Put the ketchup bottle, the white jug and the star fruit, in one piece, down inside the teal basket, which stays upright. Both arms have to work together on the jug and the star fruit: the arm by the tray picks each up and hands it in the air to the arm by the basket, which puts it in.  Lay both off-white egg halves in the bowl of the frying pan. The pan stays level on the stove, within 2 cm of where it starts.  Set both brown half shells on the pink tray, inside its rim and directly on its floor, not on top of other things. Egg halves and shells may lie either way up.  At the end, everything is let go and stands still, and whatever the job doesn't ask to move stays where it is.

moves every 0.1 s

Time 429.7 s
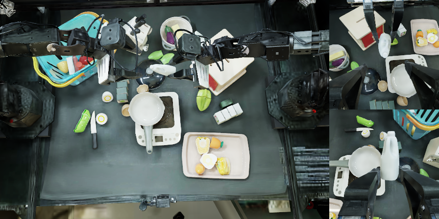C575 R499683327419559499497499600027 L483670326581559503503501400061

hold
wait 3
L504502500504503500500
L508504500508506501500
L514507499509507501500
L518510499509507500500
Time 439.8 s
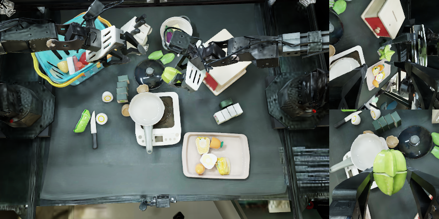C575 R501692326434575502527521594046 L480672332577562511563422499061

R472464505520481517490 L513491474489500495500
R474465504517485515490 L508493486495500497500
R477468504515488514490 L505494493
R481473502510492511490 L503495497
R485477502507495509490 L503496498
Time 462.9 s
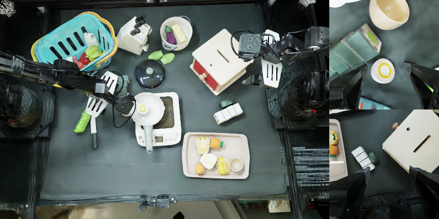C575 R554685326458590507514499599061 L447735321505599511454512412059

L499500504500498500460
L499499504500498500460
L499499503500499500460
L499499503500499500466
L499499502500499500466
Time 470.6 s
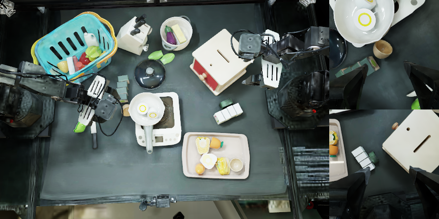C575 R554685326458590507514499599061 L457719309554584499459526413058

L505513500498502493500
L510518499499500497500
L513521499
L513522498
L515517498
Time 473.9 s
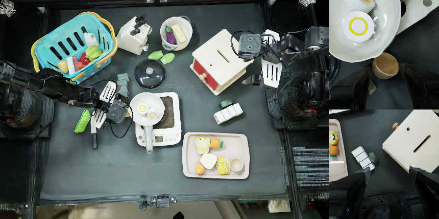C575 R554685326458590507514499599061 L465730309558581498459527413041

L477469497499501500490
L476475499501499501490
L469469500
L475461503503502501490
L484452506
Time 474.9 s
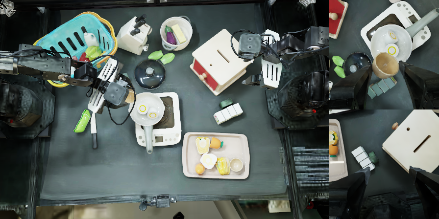C575 R554685326458590507514499599061 L475696311560580494456526414041

L573489487497500498490
L574495481497500498490
L574496476497501498490
L572499474497501498490
L571503473497501498490
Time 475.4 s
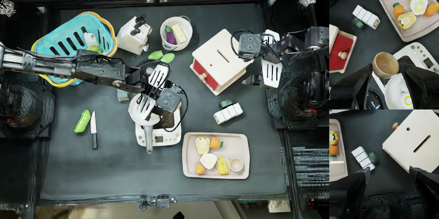C575 R554685326458590507514499599061 L508696303561579490455523413041

L568510470497501498490
L565515467497501497490
L561520464497501497490
L559522461497501497490
L556522463498501497490
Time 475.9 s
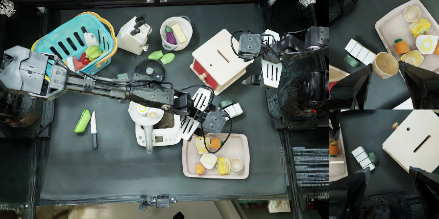C575 R554685326458590507514499599061 L536709289562577485454521414041

L553521464498501497490
L546514470498501497490
L538509476498501497490
L528500484498500497490
L520495490498499497490
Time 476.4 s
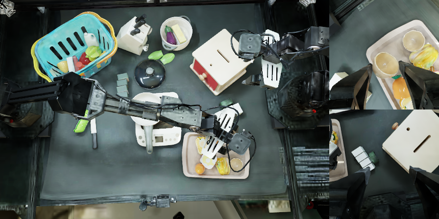C575 R554685326458590507514499599061 L553720278562576483452520415041

L512489495498499497490
L506485498
L504484500
L503483501
L503484501
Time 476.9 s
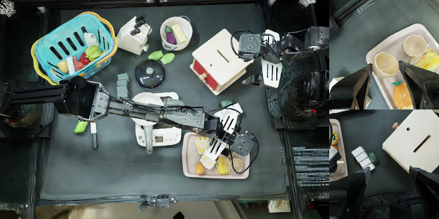C575 R554685326458590507514499599061 L555721277563576482452520414041

L503483501
L502485501
L502486501
L502488501
L502489501
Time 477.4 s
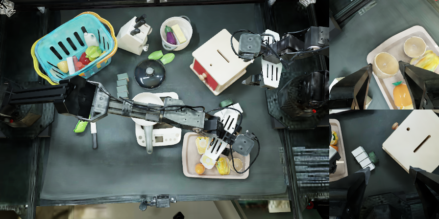C575 R554685326458590507514499599061 L555719277564575482453520414041

L501491500
L500494500
L500498500
hold
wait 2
L501509498
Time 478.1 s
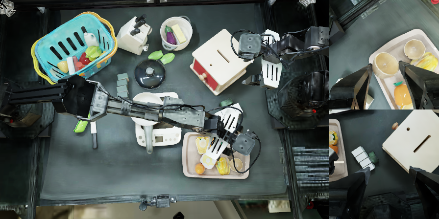C575 R554685326458590507514499599061 L555717277565574482453520414041

L502517495
L502525495
L500535494
L499538495
L497539497501501503490
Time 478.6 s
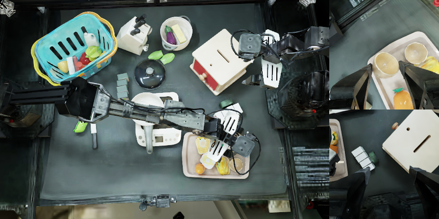C575 R554685326458590507514499599061 L557720276567572482454521414041

L496536499501501504490
L495533499502501504490
L495528500502501503514
L495523499501501503513
L495522499501501503510
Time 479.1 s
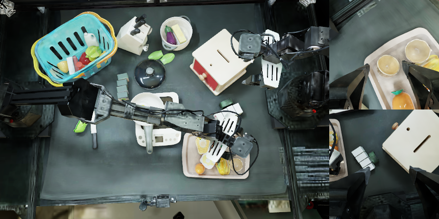C575 R554685326458590507514499599061 L557724276567572482454520413052

L495521499501501503500
L488512502502501503500
L481503504502501503500
L472474507
L467448509
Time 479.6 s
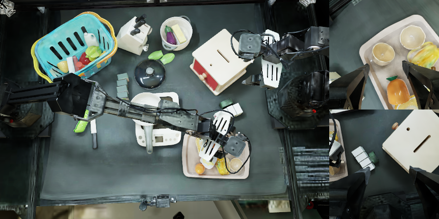C575 R554685326458590507514499599061 L550723278564575483453520414052

L463437511
L460436512
L449449512500500501509
L439460512500500501509
L430478511501501501505
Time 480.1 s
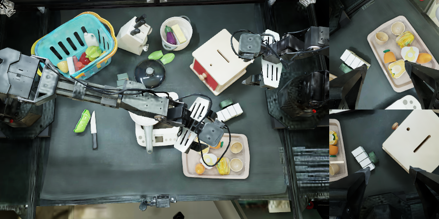C575 R554685326458590507514499599061 L529698282565574482454520414060

L426489510
L424496507
L423500506
L423501507
L423502507
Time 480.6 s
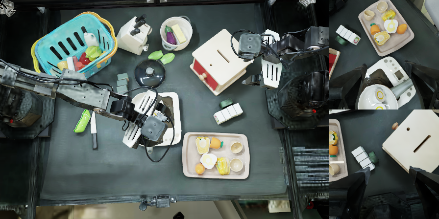C575 R554685326458590507514499599061 L496690284566573482454521414061

L426503507
L428505507501500503500
L438508507501500504500
L448509506501500504500
L463512505502500504500
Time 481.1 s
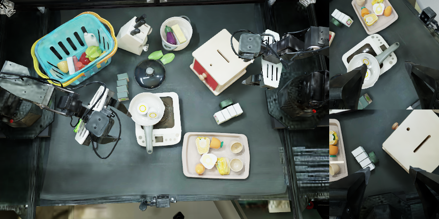C575 R554685326458590507514499599061 L469686285568571481454521413061

L474513503502500504500
L486514502502501504500
L493516501502501505500
L497516501502500505500
L498516500502500505500
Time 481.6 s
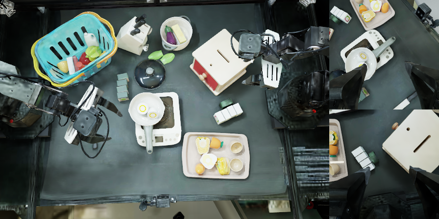C575 R554685326458590507514499599061 L464685285568571481454521414061

L499515501502500504500
L499515500502500504500
L500513500502500504500
L500509500501500503500
L500504500
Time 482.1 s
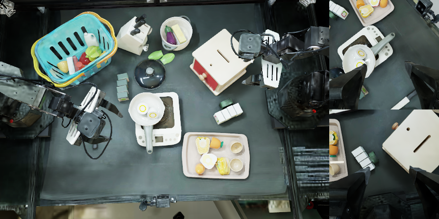C575 R554685326458590507514499599061 L463689286565574482453520414061

hold
hold
hold
hold
hold
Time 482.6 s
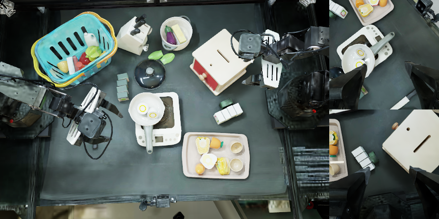C575 R554685326458590507514499599061 L463689285565574482453520414061

hold
hold
hold
hold
hold
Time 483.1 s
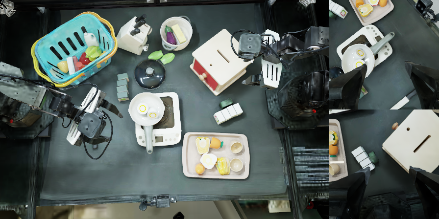C575 R554685326458590507514499599061 L463689285564574482453520414061

hold
hold
hold
hold
hold
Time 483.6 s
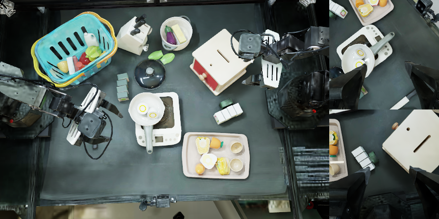C575 R554685326458590507514499599061 L463689285564574482453520414061

done
